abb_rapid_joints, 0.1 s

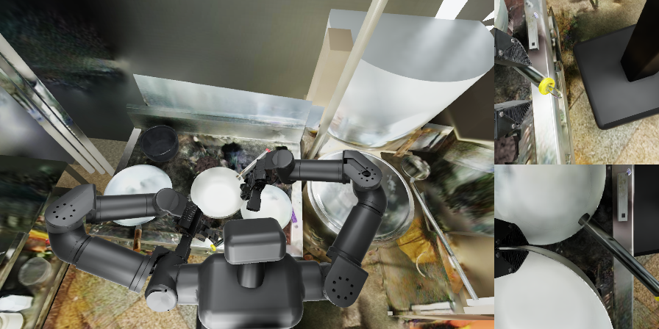R joints -112 -35 116 -114 -6 -6 56, 380 12 196, 4 23 -97, 14 96 23, 4. L joints 36 118 27 -146 -20 -29 -45, 194 153 175, -7 -23 -97, 26 94 -24, 45. Camera -87 27 1232, 52 -3 -85, -1 -100 3
T_ROB_R: MoveAbsJ [-112.1,-34.6,115.7,-113.6,-5.6,-5.6,56.4], vmax, fine, tool0;
T_ROB_R: g_MoveTo 3.5;
T_ROB_L: MoveAbsJ [36.1,118.2,27.1,-146.5,-19.7,-28.9,-44.9], vmax, fine, tool0;
T_ROB_L: g_MoveTo 44.9;

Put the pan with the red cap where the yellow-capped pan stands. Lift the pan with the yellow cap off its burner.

T_ROB_R: MoveAbsJ [-108.8,-27.5,114.7,-104.6,-3.6,-12.5,55.3], vmax, fine, tool0;
T_ROB_R: g_MoveTo 0.0;
T_ROB_L: MoveAbsJ [36.1,118.0,26.8,-146.5,-20.0,-28.9,-45.1], vmax, fine, tool0;
T_ROB_L: g_MoveTo 46.0;
